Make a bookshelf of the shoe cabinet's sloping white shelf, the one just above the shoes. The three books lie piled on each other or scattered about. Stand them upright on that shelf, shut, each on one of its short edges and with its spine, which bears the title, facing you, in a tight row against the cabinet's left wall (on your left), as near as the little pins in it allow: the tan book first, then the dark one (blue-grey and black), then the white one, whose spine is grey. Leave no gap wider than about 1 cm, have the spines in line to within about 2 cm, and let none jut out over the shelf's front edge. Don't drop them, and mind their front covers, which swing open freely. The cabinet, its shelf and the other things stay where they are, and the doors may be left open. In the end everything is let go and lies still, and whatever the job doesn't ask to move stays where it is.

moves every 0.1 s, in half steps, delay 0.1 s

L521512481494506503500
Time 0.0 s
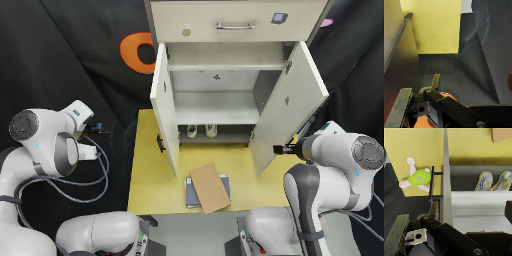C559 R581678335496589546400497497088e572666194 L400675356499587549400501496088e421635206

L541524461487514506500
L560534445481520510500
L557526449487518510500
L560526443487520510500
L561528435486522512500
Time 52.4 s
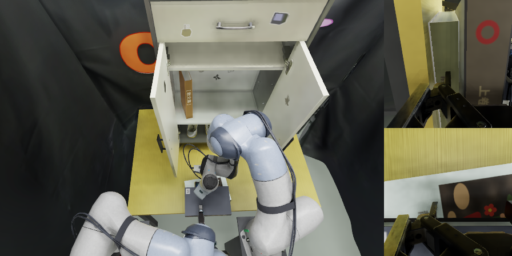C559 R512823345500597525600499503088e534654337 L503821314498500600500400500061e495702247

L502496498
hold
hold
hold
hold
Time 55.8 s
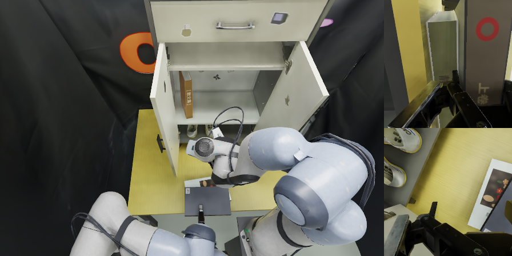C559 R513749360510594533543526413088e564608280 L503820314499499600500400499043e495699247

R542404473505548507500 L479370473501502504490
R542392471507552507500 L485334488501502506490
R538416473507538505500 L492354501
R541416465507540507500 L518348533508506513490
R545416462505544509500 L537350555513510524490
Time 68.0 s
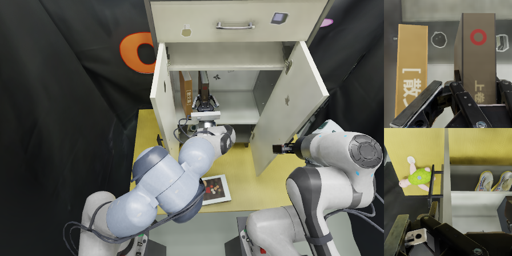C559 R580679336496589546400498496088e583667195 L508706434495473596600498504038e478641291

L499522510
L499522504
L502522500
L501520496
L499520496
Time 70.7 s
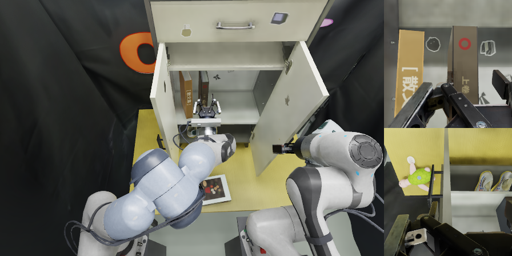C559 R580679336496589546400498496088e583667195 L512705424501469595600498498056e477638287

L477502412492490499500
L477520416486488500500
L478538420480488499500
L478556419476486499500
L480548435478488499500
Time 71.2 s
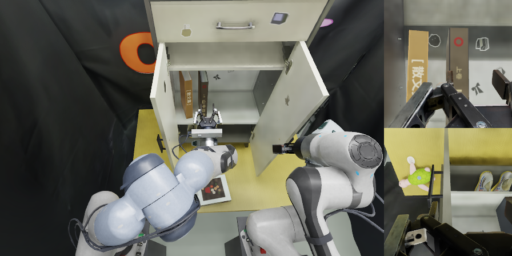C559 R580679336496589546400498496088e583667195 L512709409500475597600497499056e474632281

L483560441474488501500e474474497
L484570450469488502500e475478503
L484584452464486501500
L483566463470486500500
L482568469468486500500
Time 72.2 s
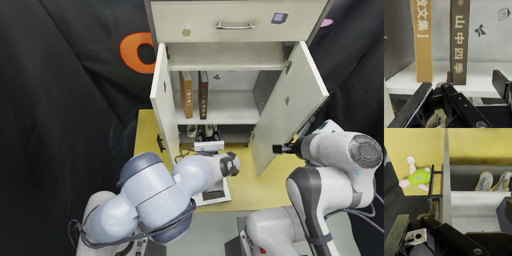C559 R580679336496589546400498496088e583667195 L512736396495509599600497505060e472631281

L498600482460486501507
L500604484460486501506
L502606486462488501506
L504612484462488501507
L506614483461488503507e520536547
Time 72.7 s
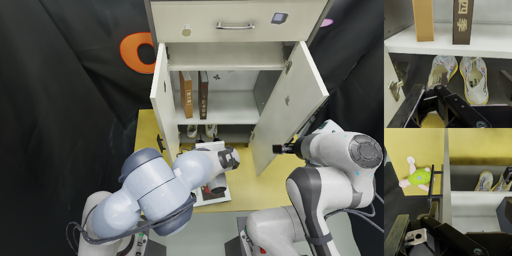C559 R580679336496589546400498496088e583667195 L512752392491533594599498510070e472632285

L506616483461488503506e520540549
L509616481460490501507
L509616481460490501506
L509616479460490501507
L508588485471492502500
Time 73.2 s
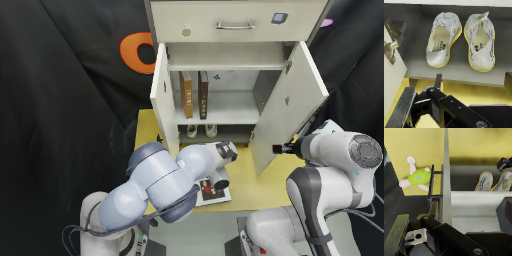C559 R580679336496589546400498496088e583667195 L513772388487555582599501514083e475638293

L511586475470494500505
L513588463468496500505
L514592455464496499505
L515588447456494494500
L516586442451494492500
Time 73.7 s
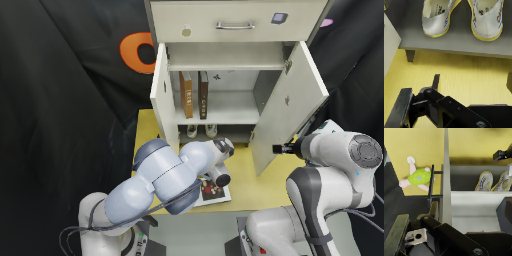C559 R580679336496589546400498496088e583667195 L515786382487570570599504515088e476643299

L516588442447494487500
L515590444447494485500
L513574459459496489500
L512584471471496492500
L513594477479496493500
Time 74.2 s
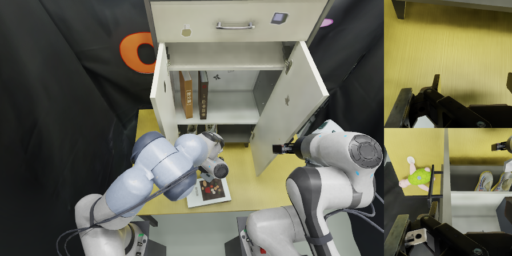C559 R580679336496589546400498496088e583667195 L516797374491586550599501516088e474646307

L517604476482496496500
L519594478486496496500
L518586484490496497500
L517576492492496497500
L515564496495494495500
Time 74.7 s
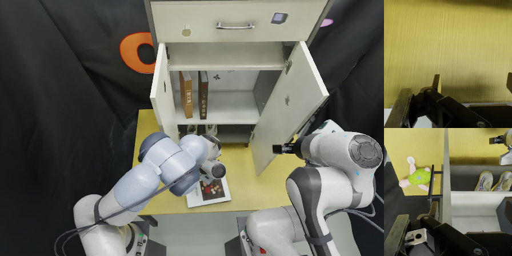C559 R580679336496589546400498496088e583667195 L516811371492590544599502514088e476656312

L515556496497494496500
L513550496497492496500
L510542497497494496500
L508538497499494496500
L508536497499494496500
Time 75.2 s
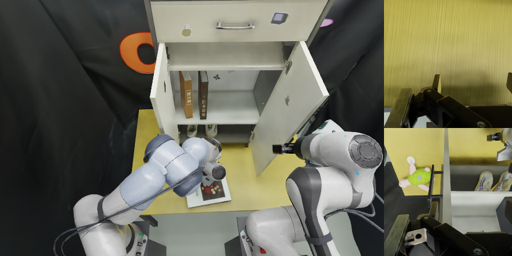C559 R580679336496589546400498496088e583667195 L517819371492590543599502515088e478663313

L506534497499494496500e505530509
L506534497499496496500e505530509
L508528497
L508522497
L508518497
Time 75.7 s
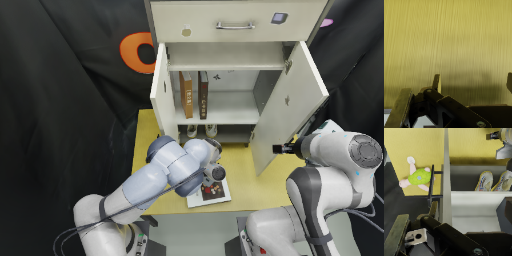C559 R580679336496589546400498496088e583667195 L517823371492590543599501516088e479666314

L507514495
L507512495
L505512495
L504510497
L503506496
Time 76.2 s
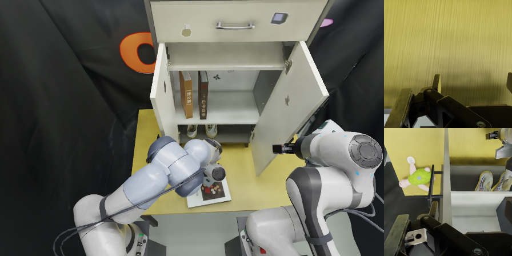C559 R580679336496589546400498496088e583667195 L517824371493590542599500517088e480667314

hold
hold
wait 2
L500516500
L500534500
L501544492500500502500
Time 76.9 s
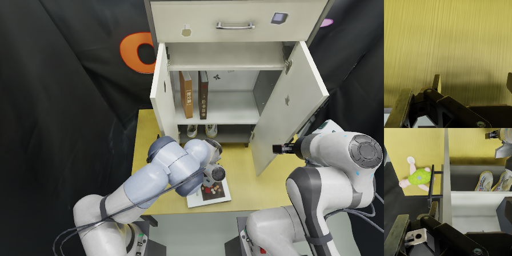C559 R580679336496589546400498496088e583667195 L518825370493591542599500517088e480669315

L504550484
L508538467
L514522455500502502500
L521508446502512502500
L530498443504520503500
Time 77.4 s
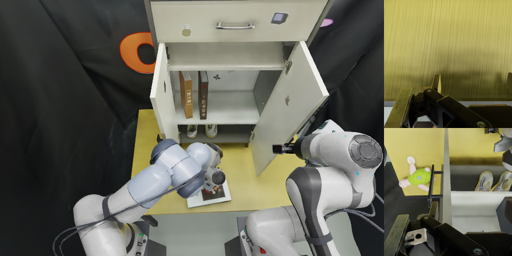C559 R580679336496589546400498496088e583667195 L518832366493591540599500517088e481673315

L530494441504524503500
L529494433502528502500
L526496425502530502500
L523496420500532502500
L515498415499532504500
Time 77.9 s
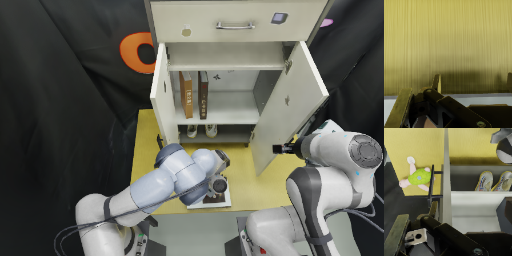C559 R580679336496589546400498496088e583667195 L526832356501591542600499500088e485673308

L511498413499530504500
L499498431499522506500
L495500433499520506500
L490500434497520506500
L486500434497518506500
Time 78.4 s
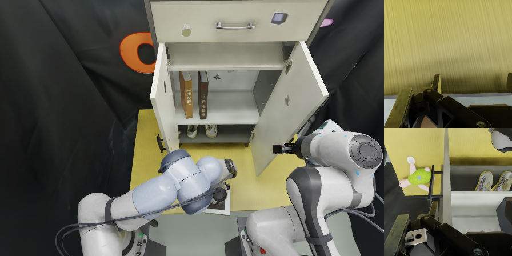C559 R580679336496589546400498496088e583667195 L530832349507590543599499486088e488673303

L483500441497514506500
L483500443497512506500
L481500443497512506500
L481500443497512506500
L481502441497512506500
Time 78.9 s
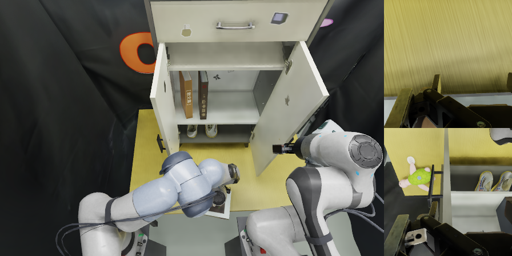C559 R580679336496589546400498496088e583667195 L531831344511590542598498478088e489672301

L481502441497512506500
L479502441499512508500
L479502447499510508500
L478502453499508508500e502486484
L477502457499506506500e502486488
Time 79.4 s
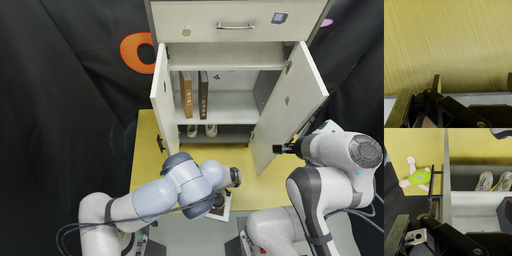C559 R580679336496589546400498496088e583667195 L532831341513590541597498474088e489672300

L475502460499506506500
L474502464499504506500
L474502464497502506500
L474502466497502506500
L474502466497502506500
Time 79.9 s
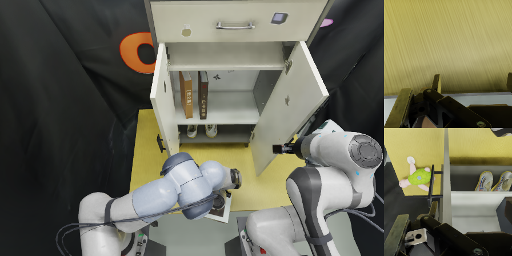C559 R580679336496589546400498496088e583667195 L532831340513590542596498473088e489672300

L474502466497502506500
L473502460497502506500
L470502454497502506500
L470502450497502506500
L469502447497502508500
L467504445497502506500
L467502445497502506500
L468502449497500506500
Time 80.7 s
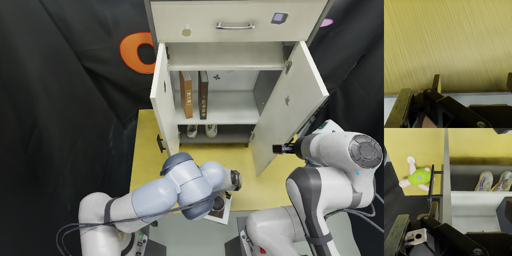C559 R580679336496589546400498496088e583667195 L532831338513590541596498472088e489671299

L469502456499500506500
L471502460499500506500
L471502462499500506500
L471502462497500506500
L471502462497500506500
L471502462497500506500
L471502462497500506500
L486500480499500504500
L500498500500500500500
L502452514
L507406527502502502500
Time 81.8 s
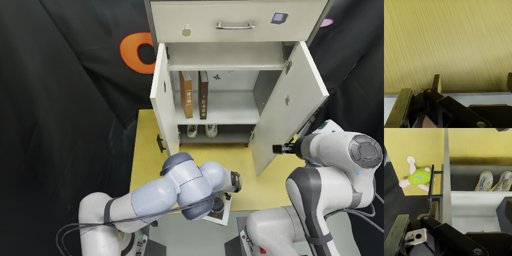C559 R580679336496589546400498496088e583667195 L531831337514590541596498472088e489668298

L484374518515510512500
L458356501525516521500
L430364467534522531500e474364404
L411382442540524535500e474372392
L402400431542524536500
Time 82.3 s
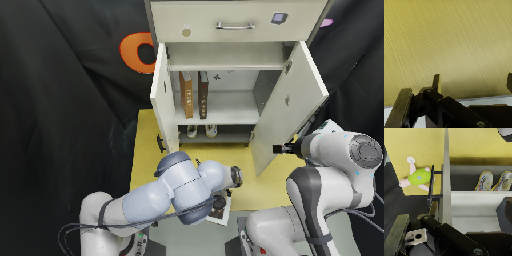C559 R580679336496589546400498496088e583667195 L530815339512587548593508463088e487658293

L396414432541524538500
L413434454532516530500
L417438459532516530500
L416436463534518531500
L429444475527512526500
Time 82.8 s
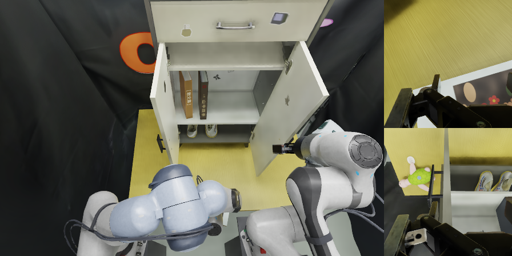C559 R580679336496589546400498496088e583667195 L519805328508576564583531454088e485646277

L429446458529514528500
L428446446532518530500
L439452456527514528500
L448464439529514528500
L457476428531514528500
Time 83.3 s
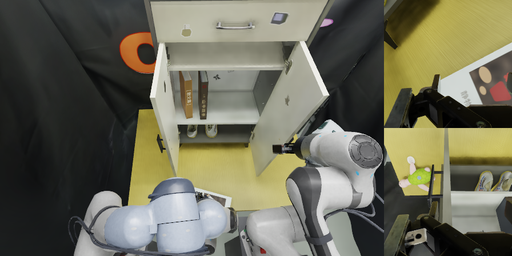C559 R580679336496589546400498496088e583667195 L510800318507565576571550451088e484644265

L464482435529514528500
L473494430532516530500
L477504430538518535500
L484512433543518540500
L494518435545518542500e527586417
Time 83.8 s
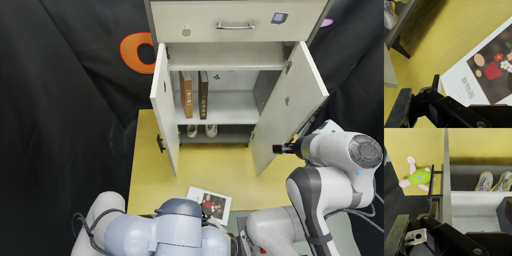C559 R580679336496589546400498496088e583667195 L509799304509552585557568453088e486649252

L498520437547518542495e525596419
L497522443547518542495
L497520447549516543493
L496518451549514543500
L496516451549514543500
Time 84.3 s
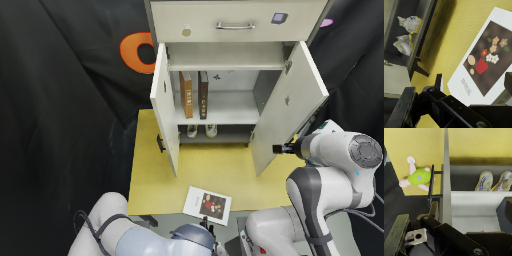C559 R580679336496589546400498496088e583667195 L513803291516531594534588466081e489664239

L499518449549514543500
L498524453549514543495
L500532456551514543495
L497552475545510538494
L497570494540506531500
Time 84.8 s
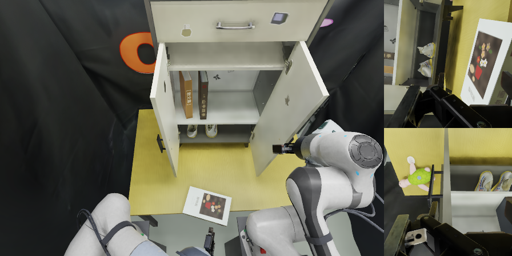C559 R580679336496589546400498496088e583667195 L518808282525513596513598484076e488681229

L493572507535502527500
L493566525526496519500
L496552532520494515500
L498536532515494510500
L496522528513494510500
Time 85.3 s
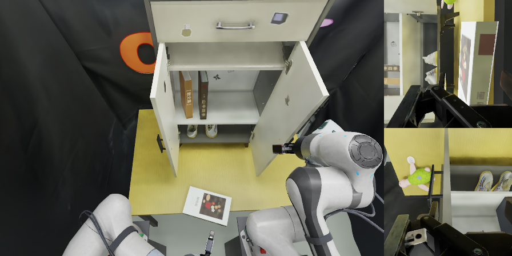C559 R580679336496589546400498496088e583667195 L519824282529503596503600496075e485702226

L495514524511494509500
L491510519511494509500
L491508519509494509500
L489506519509494509500
L489506521509494509500
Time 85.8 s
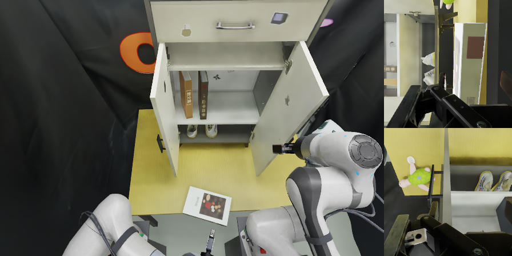C559 R580679336496589546400498496088e583667195 L520828284529502596504600497075e485708227

L489508523509494509500
L487504521509494511500
L487502519509494511500
L486496516507494511500
L488494515507494511500
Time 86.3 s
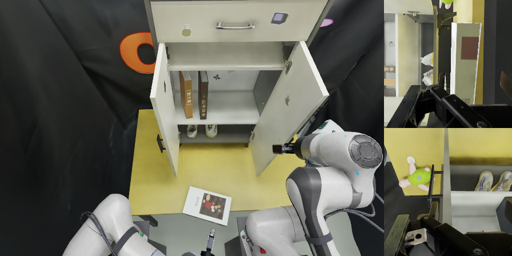C559 R580679336496589546400498496088e583667195 L520830285529501596504600497075e484711227

L488492515507494511500
L486490514507494511500
L486492512507494509500
L485492510505494505500
L487494504
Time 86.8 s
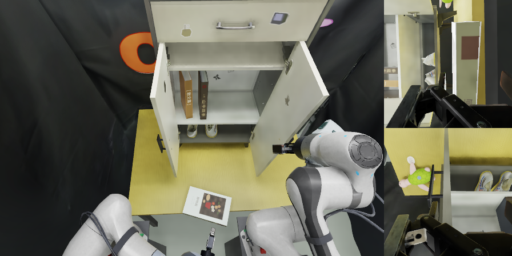C559 R580679336496589546400498496088e583667195 L520830287528500596500600500075e484711227

L492496501
L496496497
L499496496
L501496496
L503496496
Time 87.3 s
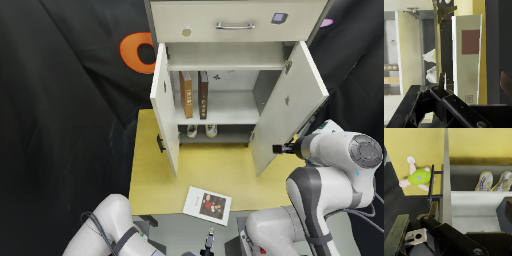C559 R580679336496589546400498496088e583667195 L518830287525500597499600500075e484712227

L503496496
hold
hold
hold
hold
